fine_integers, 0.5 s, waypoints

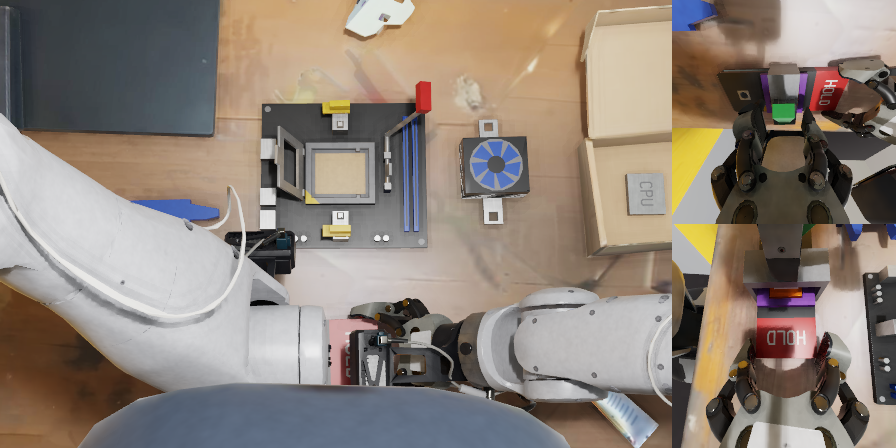R 216 -32 19, -7 76 -64, 100 9 -1, 88. L 210 51 78, 2 0 -100, 9 -100 0, 47. Camera 197 -6 1036, 16 1 -99, 6 -100 0
21647,-3234,1897,-16138,-17583,-7503,8756,20978,5112,7790,31382,1400,321,4702

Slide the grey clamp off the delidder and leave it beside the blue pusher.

21647,-3234,1897,-16138,-17583,-7503,4670,21019,5088,7082,31389,1411,334,356
